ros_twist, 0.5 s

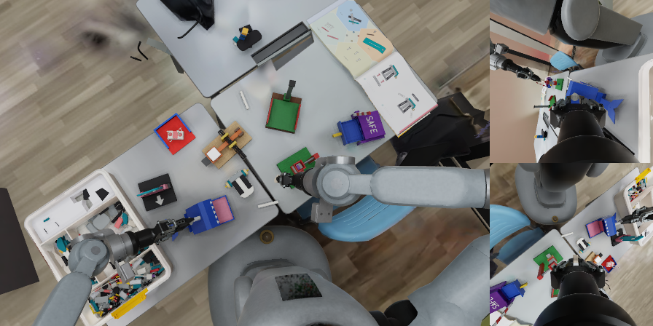R 342 -28 187, 16 33 -93, 11 93 35, 16. L 245 254 128, 23 -80 -55, -39 44 -81, 25. Camera 257 85 1165, 14 -2 -99, -10 -100 0

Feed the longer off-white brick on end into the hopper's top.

right_twist: {linear: {x: 0.040, y: -0.072, z: -0.019}, angular: {x: -0.26, y: -0.51, z: 0.45}}
right_gripper: {position: 0.000}
left_twist: {linear: {x: 0.000, y: 0.000, z: 0.000}, angular: {x: 0.00, y: 0.00, z: 0.00}}
left_gripper: {position: 0.015}
